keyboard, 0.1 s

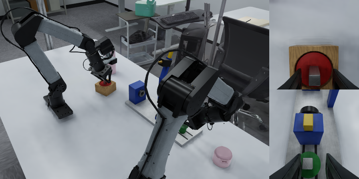R 201 604 693, -48 64 61, 77 -4 64, 37. L -149 620 1007, 23 93 28, 79 -1 -61, 45. Camera 692, 0 56 83, 100 0 0

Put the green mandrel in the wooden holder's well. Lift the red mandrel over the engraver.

R> x1 L> f1
